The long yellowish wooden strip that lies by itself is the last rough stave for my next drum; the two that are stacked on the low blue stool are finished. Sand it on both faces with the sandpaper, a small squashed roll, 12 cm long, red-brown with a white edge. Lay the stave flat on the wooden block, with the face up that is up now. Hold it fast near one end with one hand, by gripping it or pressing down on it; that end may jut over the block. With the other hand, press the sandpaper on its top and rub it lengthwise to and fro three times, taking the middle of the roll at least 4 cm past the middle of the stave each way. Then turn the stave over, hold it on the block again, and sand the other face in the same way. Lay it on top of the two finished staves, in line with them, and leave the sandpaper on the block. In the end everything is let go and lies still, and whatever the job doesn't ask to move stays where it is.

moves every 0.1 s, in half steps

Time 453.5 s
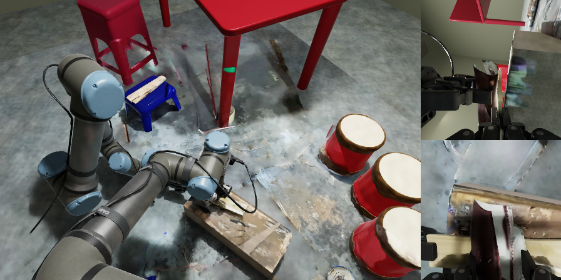C554 R507731357497600493590500456051 L490734365589485457508598482006

R468502519
R500500500 L500500500
R500500500
R529498482
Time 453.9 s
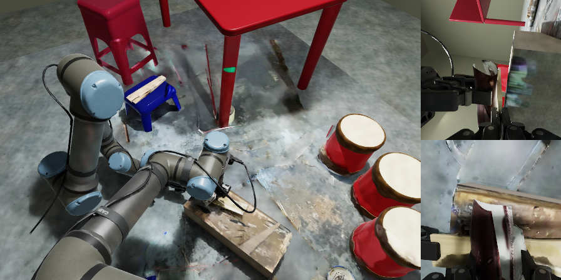C554 R506731357497600493590500456051 L490734365589485457508598482006

R513498494
R509500496
hold
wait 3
R490500508
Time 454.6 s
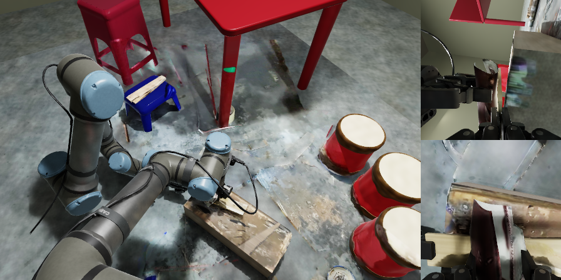C554 R508731356497600493590500456051 L490734365589485457508598482006

R480502514
R470502520
R470504520
R479504513
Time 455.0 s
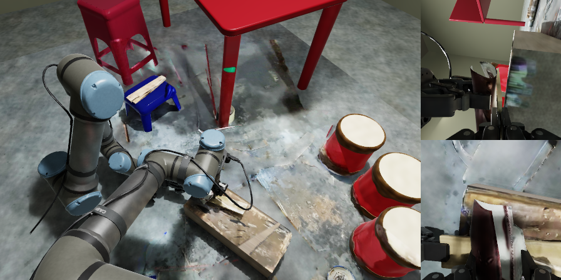C554 R503731359497600493590500456051 L490734365589485457508598482005

R501502503
R518500492
R529498487
R530498485
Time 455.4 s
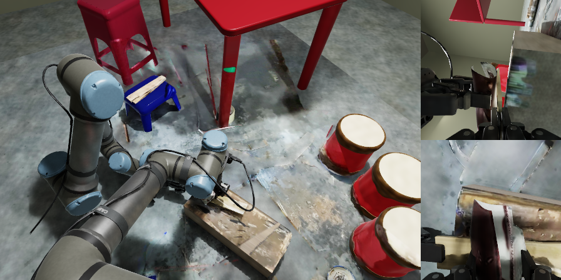C554 R506731358497600494590500456051 L490734365589485457508598482005

R530500485
R527500486
R529500487
R529500487
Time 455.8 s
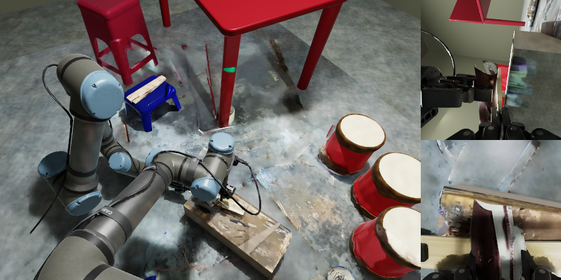C554 R511730356497600494590500456051 L490734365589485457508598482006

R530500485
R527498486
R526498487
R522498490
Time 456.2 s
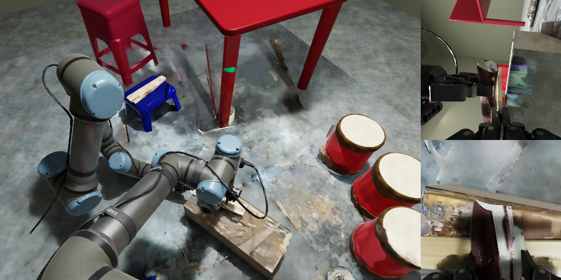C554 R516730353497600493590500456051 L490734365589485457508598482006

R519500491
R517500491
R517500491
R516500493
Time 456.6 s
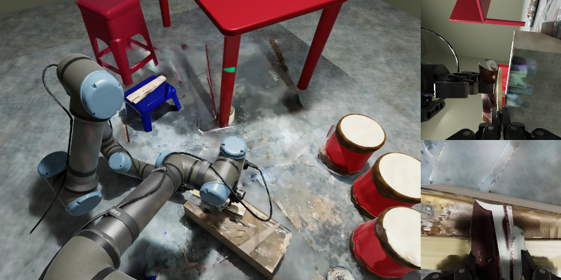C554 R519730352497600493590500456051 L490734365589485457508598482006

R515500495
R512500495
R512500495
R510500494
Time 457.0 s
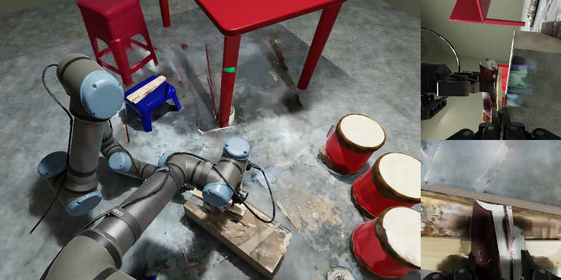C554 R521730351497600493590500456051 L490734365589485457508598482006

R510500494
R509500496
R509500496
R508500498
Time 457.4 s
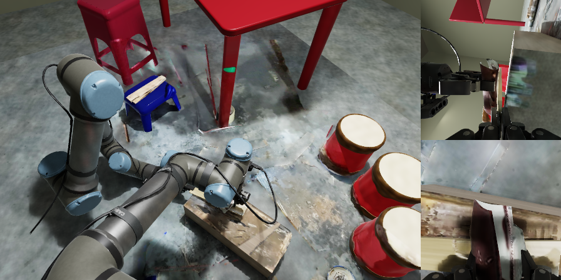C554 R522730350497600493590500456051 L490734365589485457508598482006

R506500497
R506500497
R506500497
R506500497
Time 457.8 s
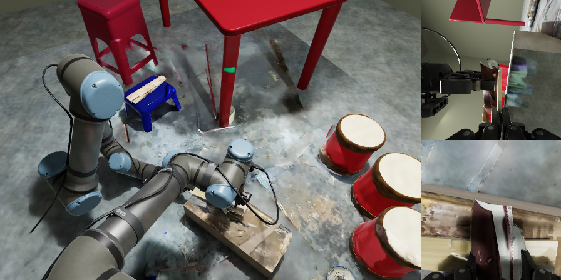C554 R523729349497600493590500456051 L490734365589485457508598482006

R505500499
R505500499
R505500499
R506500497
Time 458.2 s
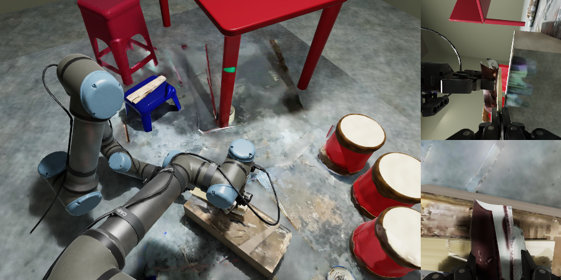C554 R524729349497600493590500456051 L490734365589485457508598482006

R506500497
R506500497
R505502499
hold
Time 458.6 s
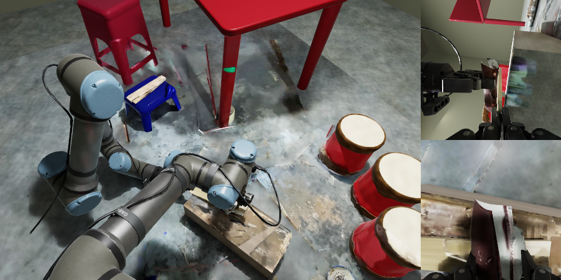C554 R525729348497600493590500456051 L490734365589485457508598482006

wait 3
R491500504
R479500508
R467500513500502500490
R465500512
R465500512500504500490
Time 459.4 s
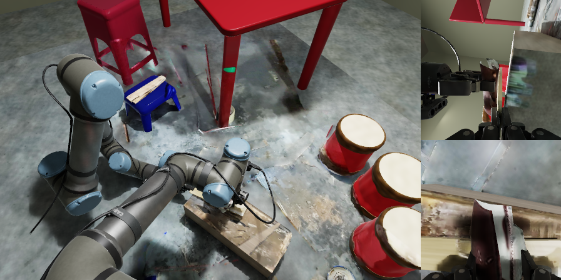C554 R520730350497600493589499455051 L490734365589485457508598482006

R471498511
R471498513
R471500513
R466502515
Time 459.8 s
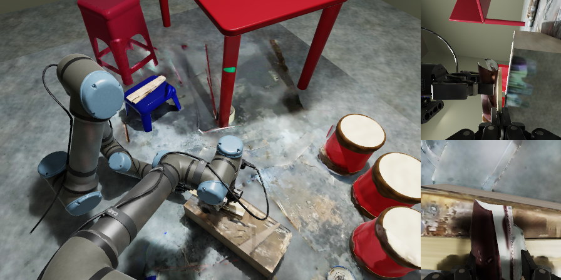C554 R516730352497600493589499454051 L490734365589485457508598482006

R466502515
R468500516
R471500513
R471500513
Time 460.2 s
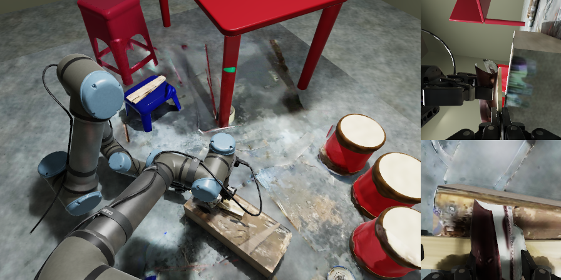C554 R511730355497600493589499454051 L490734365589485457508598482006

R474502513
R475502511
R478502510
R479502508
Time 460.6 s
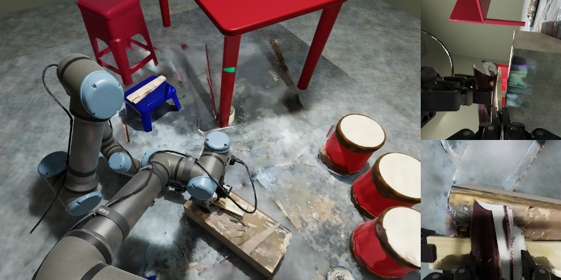C554 R507731357497600493589499454051 L490734365589485457508598482006

R481500509
R482502508
R483502506
R484502504
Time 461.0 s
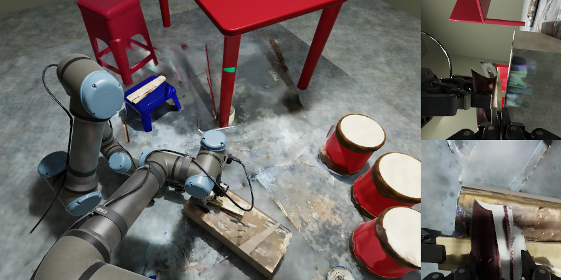C554 R505731358497600493589499454051 L490734365589485457508598482005

R484502504
R485502505
R492500502
R501500498
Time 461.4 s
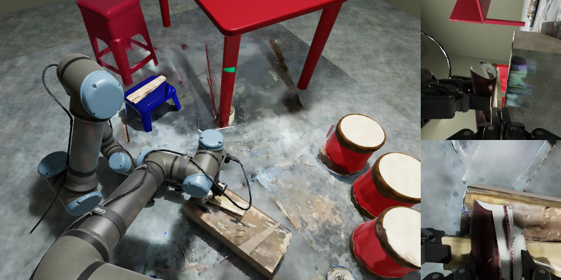C554 R503731359497600493589499454051 L490734365589485457508598482005

R508500493
R515498490
R521498487
R524498486
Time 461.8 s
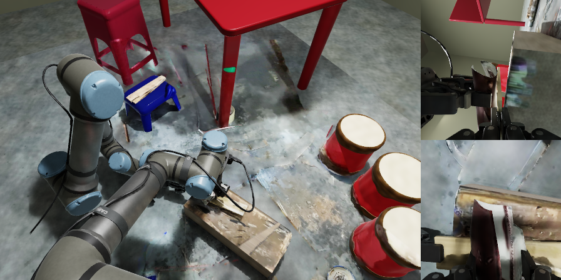C554 R506731358497600493589500454051 L490734365589485457508598482005

R528498484
R528498484
R528498484
R528498484
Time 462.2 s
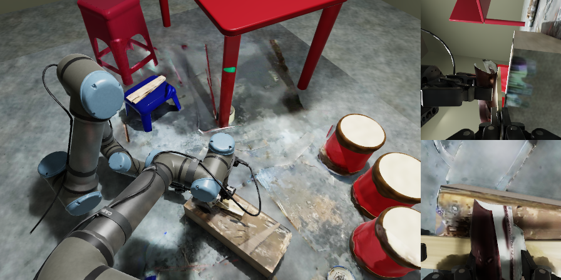C554 R511730355497600493589500454051 L490734365589485457508598482006

R528498484
R530498485
R526498487
R527498486
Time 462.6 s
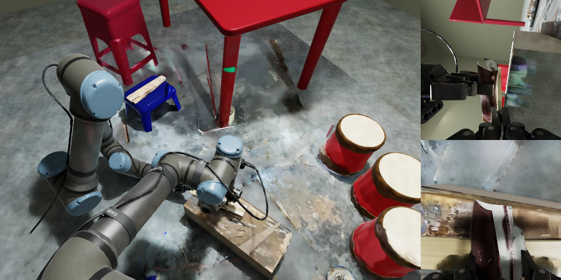C554 R516730352497600493589499454051 L490734365589485457508598482006

R525498485
R528498484
R527500486
R530500485
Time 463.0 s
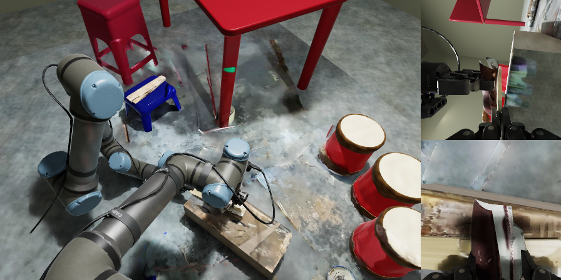C554 R521729349497600493589499454051 L490734365589485457508598482006

R528500484
R524498486
R503500499
R483500509
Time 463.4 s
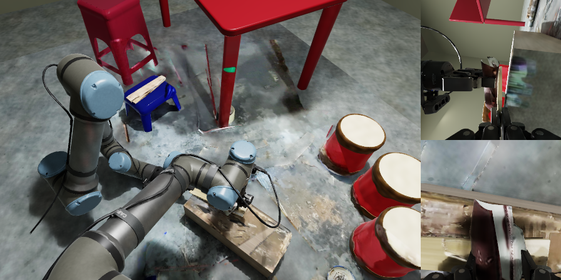C554 R524729348497600493589499454051 L490734365589485457508598482006

R469502517
R468502516
R468500516
R471498513
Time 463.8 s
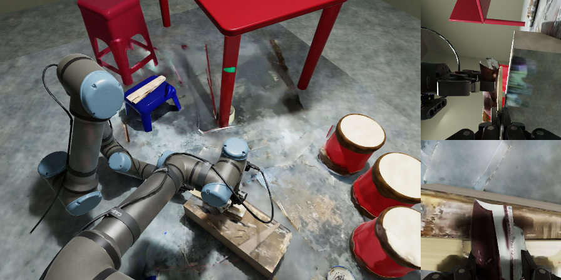C554 R519730351497600493589499454051 L490734365589485457508598482006

R470500515
R470500515
R468500516
R468500516
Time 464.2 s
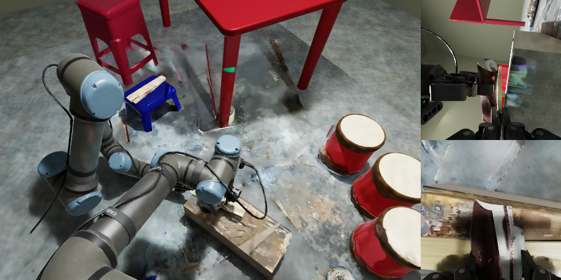C554 R514730353497600493589499454051 L490734365589485457508598482006

R468502516
R469502514
R471500513
R474500513
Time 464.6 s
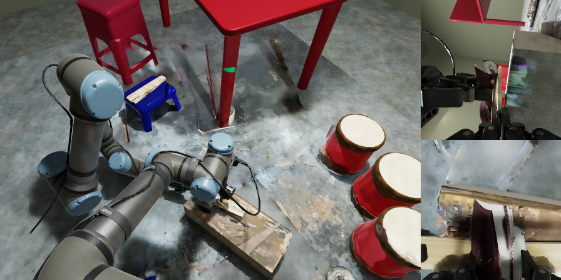C554 R510730356497600493589499454051 L490734365589485457508598482006

R475500511
R478502510
R479500508
R482502508
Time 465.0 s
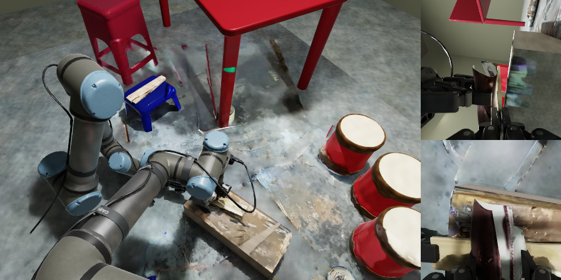C554 R506731357497600493589499454051 L490734365589485457508598482005

R482502508
R483502506
R483502506
R485502505
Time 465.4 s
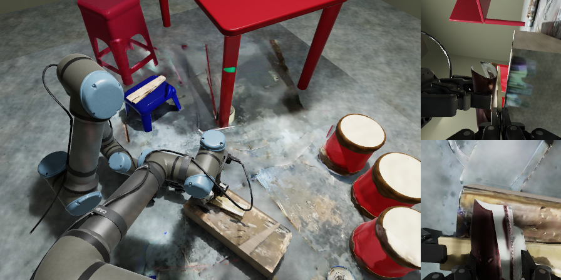C554 R504731359497600493589499454051 L490734365589485457508598482005

R485500505
R493500500
R499500497
R508498493
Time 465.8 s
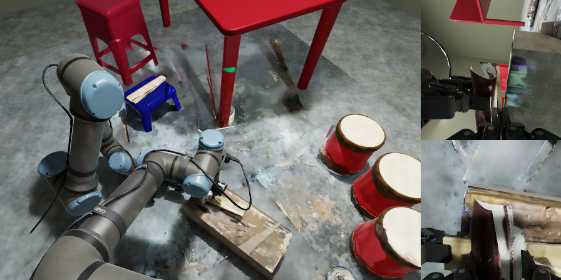C554 R503731359497600493589500454051 L490734365589485457508598482005

R515498490
R521498487
R524496486
R528496484
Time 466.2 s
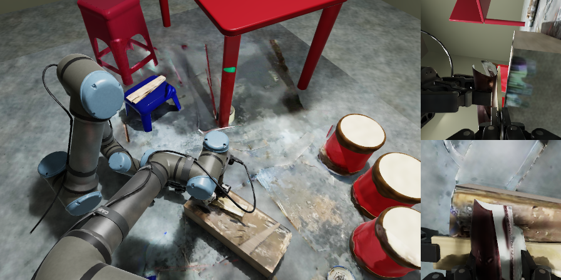C554 R506731357497600493589500454051 L490734365589485457508598482006

R531496483
R530496485
R530498485
R527498486
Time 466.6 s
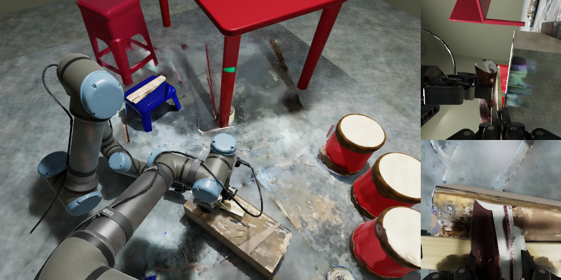C554 R512730354497600493589500454051 L490734365589485457508598482006

R525498485
R521498487
R515500490
R514500492
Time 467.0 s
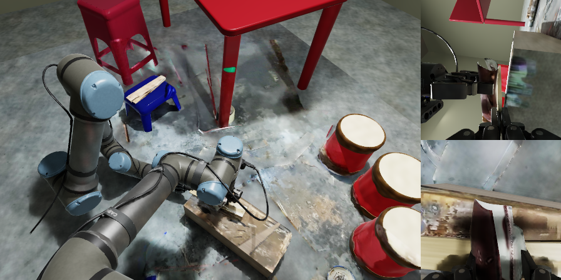C554 R516730352497600493589499454051 L490734365589485457508598482005

R516500493
R517500491
R516498493
R514498492
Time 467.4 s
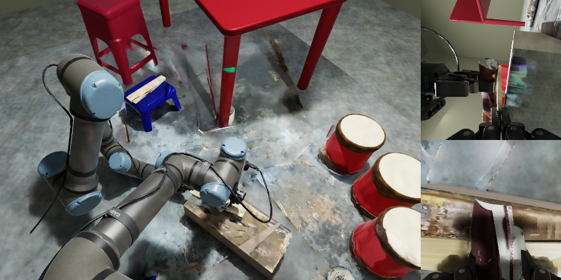C554 R519730351497600493589499454051 L490734365589485457508598482005

R514500492
R511500493
R510500494
R507500495
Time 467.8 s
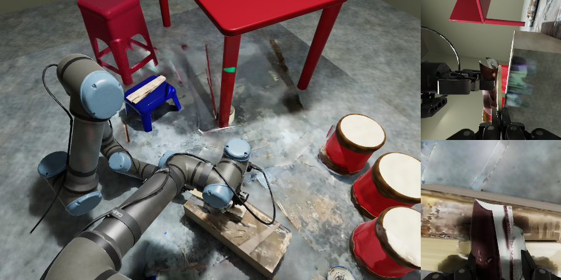C554 R521729349497600493589500454051 L490734365589485457508598482005

R507500495
R506500497
R506500497
R505500496
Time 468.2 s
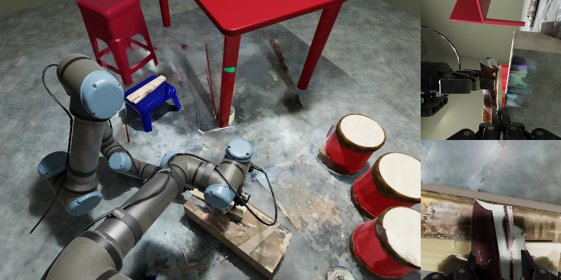C554 R522729349497600493589500454051 L490734365589485457508598482005

R505500496
R505500496
R506500497
R506500497
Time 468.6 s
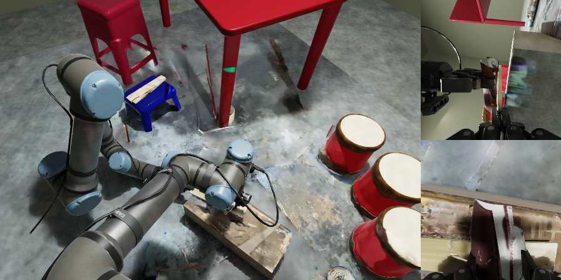C554 R523729348497600493589500454051 L490734365589485457508598482005

R504500498
R504500498
R504500498
R506500497
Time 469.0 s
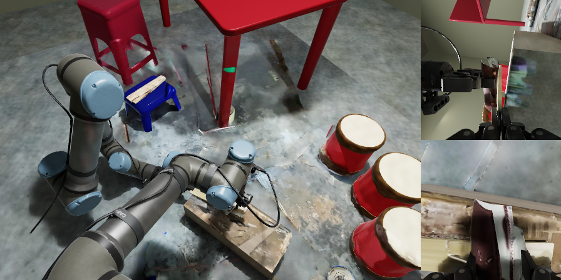C554 R524729348497600493589500454051 L490734365589485457508598482005

R505500496
R505500496
hold
hold
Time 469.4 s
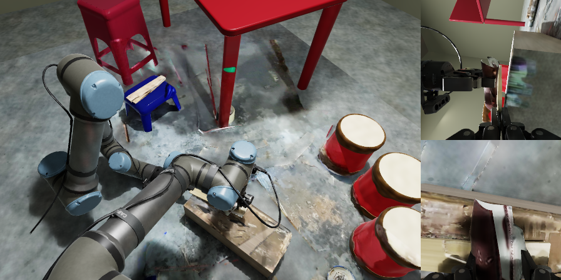C554 R525729347497600493589500454051 L490734365589485457508598482005

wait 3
R500488500 L500496500504500500495
R502476501 L500490500508500502495
R501474503503500499490 L500488500508500502495
R501472503 L501484503510500503495
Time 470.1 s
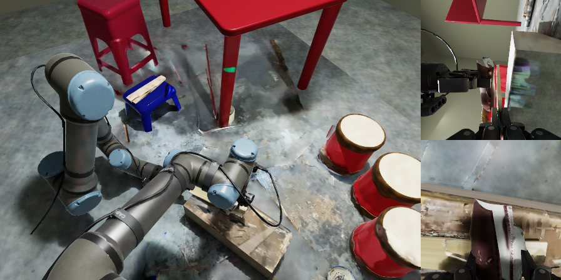C554 R525726347497600493589499454051 L490732365589488456506599485005

R501470503 L502484501511500504495
R501472503 L502482501512500503495
R500470504 L502484501511500502495
R498468503503498499490 L500484500511500504496
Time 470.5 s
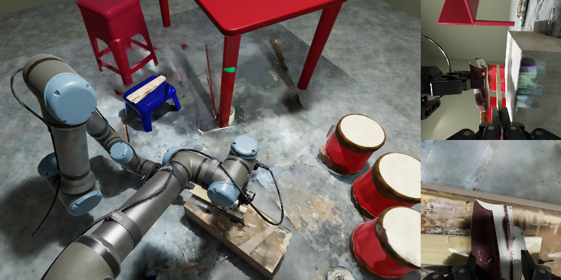C554 R525722347497600493589499454051 L490730365589493455503600492005

R500470504 L501484503510500503495
R501472503 L501482503511500504496
R501470503 L501482503511500504496
R499472502503500499490 L502482501512500503496
